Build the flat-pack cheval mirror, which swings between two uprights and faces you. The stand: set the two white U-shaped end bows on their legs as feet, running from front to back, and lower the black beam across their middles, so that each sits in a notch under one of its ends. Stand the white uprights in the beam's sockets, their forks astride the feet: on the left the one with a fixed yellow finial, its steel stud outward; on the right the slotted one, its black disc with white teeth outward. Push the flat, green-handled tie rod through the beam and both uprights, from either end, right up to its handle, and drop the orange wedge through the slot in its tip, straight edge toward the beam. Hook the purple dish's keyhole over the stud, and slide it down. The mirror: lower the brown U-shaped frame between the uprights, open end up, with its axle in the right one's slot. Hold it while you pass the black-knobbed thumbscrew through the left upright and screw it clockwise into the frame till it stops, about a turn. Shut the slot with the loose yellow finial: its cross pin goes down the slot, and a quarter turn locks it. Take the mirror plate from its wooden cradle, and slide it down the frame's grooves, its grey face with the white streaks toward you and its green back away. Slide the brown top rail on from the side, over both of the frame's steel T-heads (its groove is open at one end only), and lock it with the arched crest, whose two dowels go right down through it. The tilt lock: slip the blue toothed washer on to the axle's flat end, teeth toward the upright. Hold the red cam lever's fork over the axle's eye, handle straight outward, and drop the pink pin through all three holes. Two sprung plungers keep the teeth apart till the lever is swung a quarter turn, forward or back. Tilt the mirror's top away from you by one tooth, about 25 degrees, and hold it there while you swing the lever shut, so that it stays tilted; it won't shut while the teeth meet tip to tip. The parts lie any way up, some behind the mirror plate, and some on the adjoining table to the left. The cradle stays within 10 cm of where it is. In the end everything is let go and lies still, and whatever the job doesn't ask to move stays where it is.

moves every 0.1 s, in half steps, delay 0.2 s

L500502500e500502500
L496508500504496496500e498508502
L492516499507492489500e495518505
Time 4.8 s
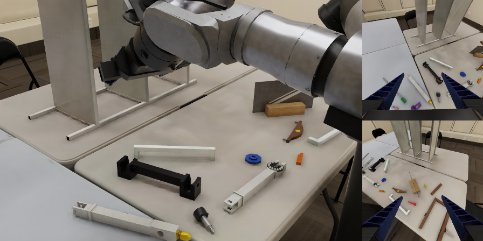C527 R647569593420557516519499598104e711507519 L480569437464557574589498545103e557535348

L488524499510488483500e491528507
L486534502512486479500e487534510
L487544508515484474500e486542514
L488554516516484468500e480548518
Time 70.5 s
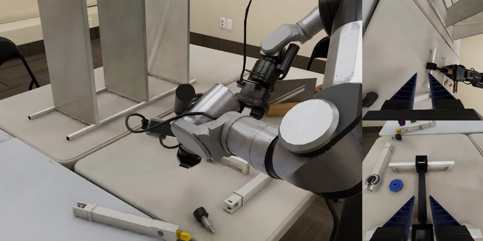C527 R545647523452567443424500564041e628552559 L508628466489566575528430566032e550565361

hold
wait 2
L498502498e502502500
L493510493496498504500e506506501
L484520486493496509500e512510501
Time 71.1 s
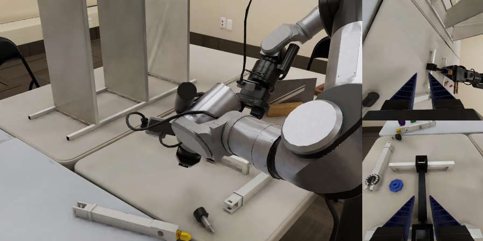C527 R545647523452567443424500564041e628552559 L508627466488565575529430566032e551566361

L479526478489496513500e518514502
L472532471488494520500e525518503
L470536465486494522500e530520502
L467538460484492522500e535524506
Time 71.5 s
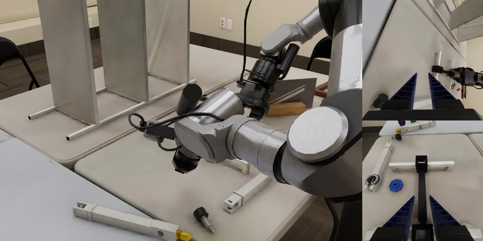C527 R545647523452567443424500564041e628552559 L504632462480569570533437571032e554568362

L460536452481490524500e537524508
L459536446479490525500e539524507
L461530442479490527500e541522509
L462528438477490527500e543520509
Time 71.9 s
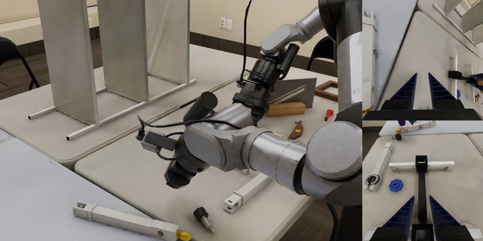C527 R545647523452567443424500564041e628552559 L496639453463572559539454580032e561573363

L466522437477490525500e542520511
L468516437477488523500e540518511
L473512439478488521500e538516512
L478506446480490518500e533512510
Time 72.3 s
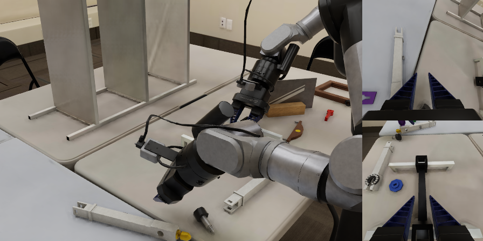C527 R545647523452567443424500564041e628552559 L487644439444571543540478589032e570577365

L482504452482492516500e529510511
L487502461486494514500e525508509
L492500469491496509500e519506506
L496502480495496505500e510502503
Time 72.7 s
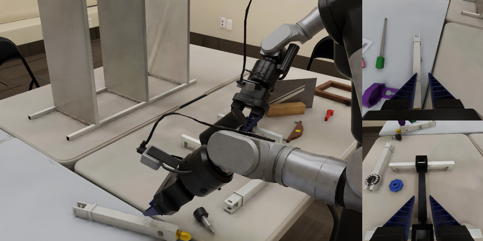C527 R545647523452567443424500564041e628552559 L483645429433568529536495593032e576580367

L497502490e502502502
hold
hold
hold
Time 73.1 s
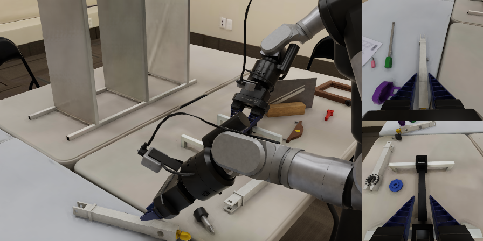C527 R545647523452567443424500564041e628552559 L481645425429566524533501594032e578580368

hold
L487514508500502498506
L471526511500502498506
L477518507
L483516506
L479520509
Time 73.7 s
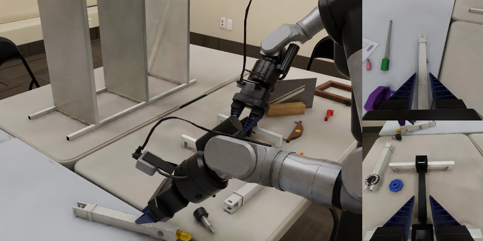C527 R545647523452567443424500564041e628552559 L479648426430567525534501594038e576581369

L479516509
L485514506
L487512506
L488510503
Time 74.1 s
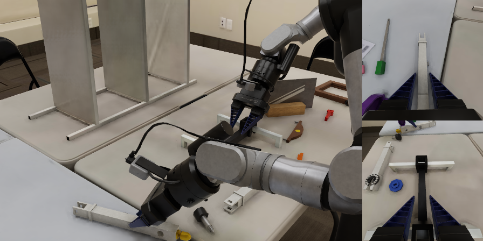C527 R545647523452567443424500564041e628552559 L475652427430567524534501594038e572583371

L492506503
L494504503
L492504503
L492506503
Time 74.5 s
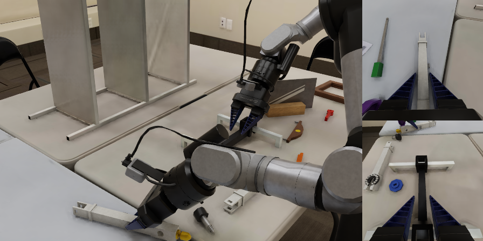C527 R545647523452567443424500564041e628552559 L473654428430567524534501594038e570584373

L492506503
L492506503
L494502503
L498500502502500500462
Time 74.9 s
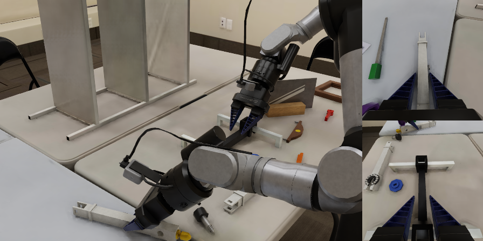C527 R545647523452567443424500564041e628552559 L471655428430567524534501594038e569585374

L498500502502500500462
L498500500500500500477
L498500498500500500477
L500500498500500500477
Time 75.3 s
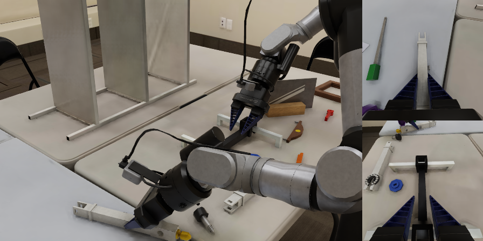C527 R545647523452567443424500564041e628552559 L471655429430567525534500594024e568585374

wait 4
L500474498
L500450498
L494434503
L496434504
L496458502
L496484502
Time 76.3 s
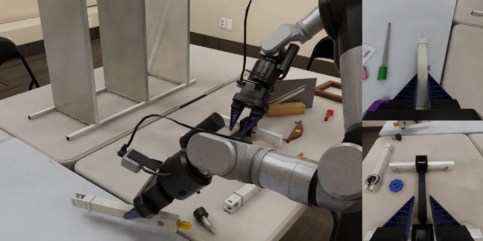C527 R545647523452567443424500564041e628552559 L471646428431568525533500594024e568582371

hold
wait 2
L499496512500502502490e498502504
L503494540500510502490e487506512
L508488586500520502490e472512521
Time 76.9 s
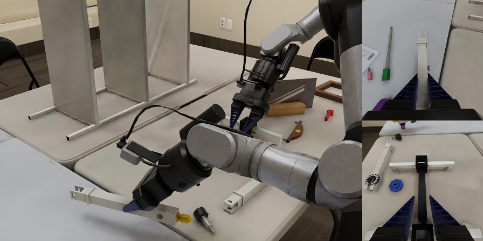C527 R545647523452567443424500564041e628552559 L471643429430567525534500594024e567581370

L513478625498530502490e456514533
L520466655496542504490e442514541
L533456675497550508490e433512550
L546446686493554511490e426508559
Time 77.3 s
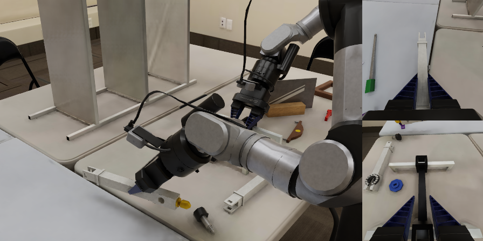C527 R545647523452567443424500564041e628552559 L474641447435567535549503587024e560583375

L560438686490560515490e419500568
L572430681488564521490e418492572
L582430664483566526490e418482576
L588428647480568533490e419472580
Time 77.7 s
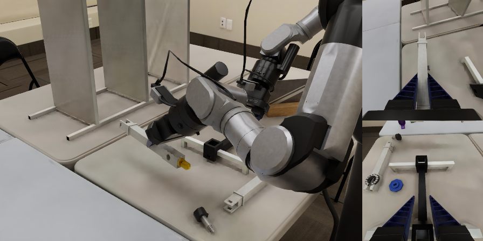C527 R545647523452567443424500564041e628552559 L484631484448565555579514559024e545584387

L585428625478566537490e423462582
L580436599474564539490e431454579
L569442576473560543490e436446576
L559448555473554545490e444440571
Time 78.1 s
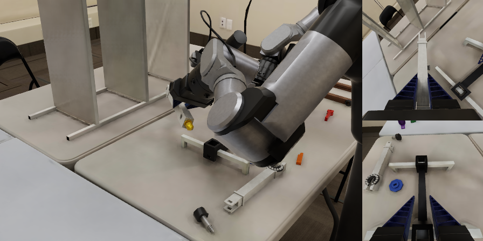C527 R545647523452567443424500564041e628552559 L500619509461565565591537518024e531579401

L545454539473548545490e453438564
L531460527473542545490e460438557
L518464516477534543490e470440550
L509470511480528537490e476446539
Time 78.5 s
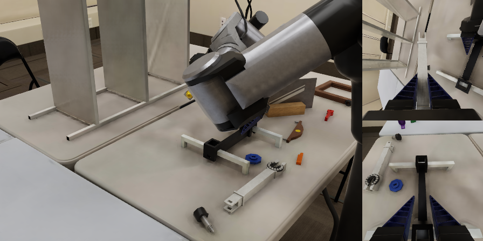C527 R545647523452567443424500564041e628552559 L513608522465568565569565469024e519566416

L503476506483522530490e483456530
L498480502487516524490e488466521
L498486500491508513490e493480513
L498492502498502504490e496492504
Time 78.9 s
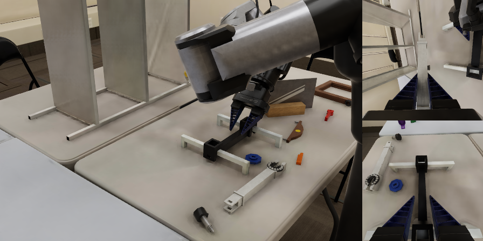C527 R545647523452567443424500564041e628552559 L514603523461568562544573448024e514556424

L500496502
hold
L500496502
L498496502
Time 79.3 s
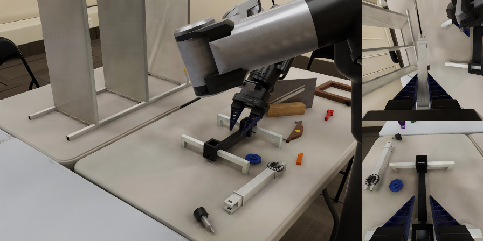C527 R545647523452567443424500564041e628552559 L514602523460568561540573445024e513554425

L498496502
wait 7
L510500499495508505490e498494504
L534504496484524518490e496480519
L559510489470544534490e494462535
L572516475455562548490e493444547
L564520458446570557490e496432551
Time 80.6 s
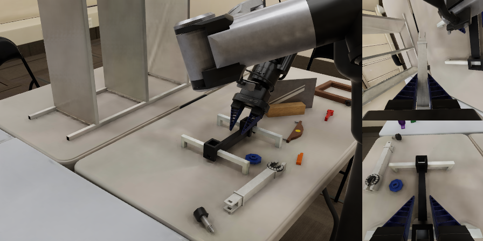C527 R545647523452567443424500564041e628552559 L518602523460569561525572435024e513550428

L541520439443570563490e500426550
L514516428441564563490e505424544
L492508428446552559490e508430537
L479500440457538547490e509444527
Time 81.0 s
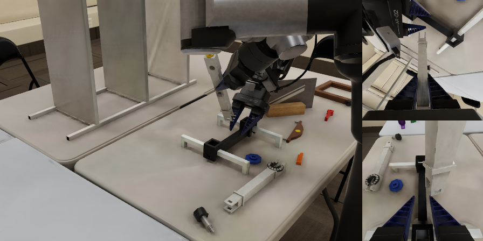C527 R545647523452567443424500564041e628552559 L528606515459574554468544416024e512539436

L483500460473524527490e506464513
L492500485489508509490e502484504
L498500496
hold
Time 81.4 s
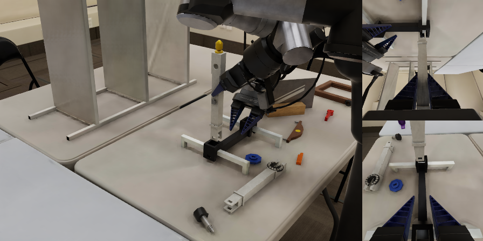C527 R545647523452567443424500564041e628552559 L526607502449574544436501423024e513527442

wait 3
L498504498
L496508498502502502490
L496510498
L495514495e503490508
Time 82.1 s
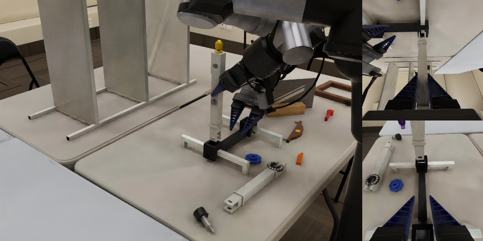C527 R545647523452567443424500564041e628552559 L525607502448573544435500424024e513527442

L496510498e505486509
L496502500
hold
hold
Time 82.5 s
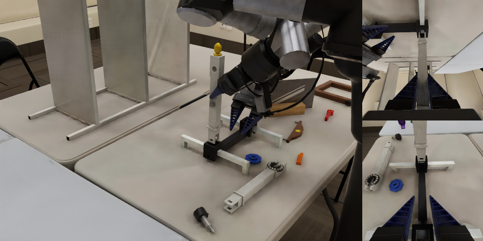C527 R545647523452567443424500564041e628552559 L525608502448573544435500424024e514526443

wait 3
L500500498
L500504498
L500508498
L500508500
L502510500
L502510500
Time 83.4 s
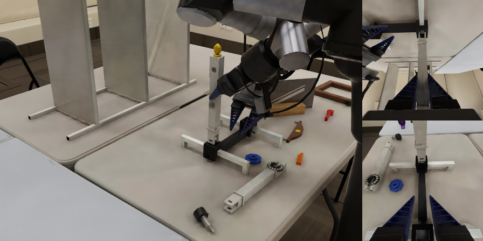C527 R545647523452567443424500564041e628552559 L524609502448573544435500424024e514526443

L500508498
L500508500
L500510500
L500512500
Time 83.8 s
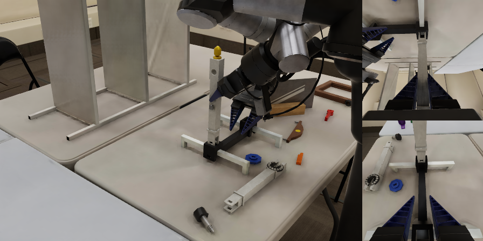C527 R545647523452567443424500564041e628552559 L524610502448573544435500424024e514527443

L500512500
L502510500
L502510498
L500510498
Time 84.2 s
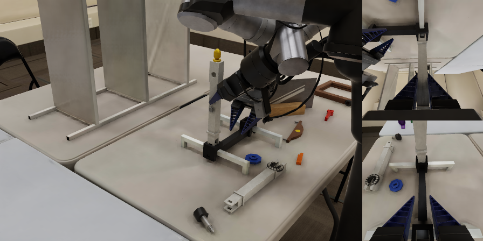C527 R545647523452567443424500564041e628552559 L524612502448573544435500424024e514528444

L500512500
L500512500
L500508498
L502508498
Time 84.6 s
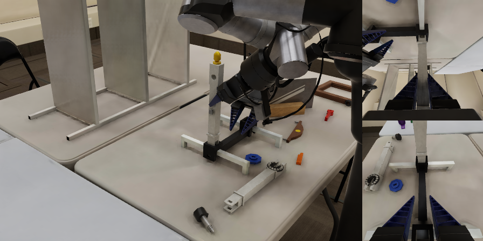C527 R545647523452567443424500564041e628552559 L524614502448573544435500424024e514530444

L502512500
L500512500
L500512498e497520494
L502510500e497518494
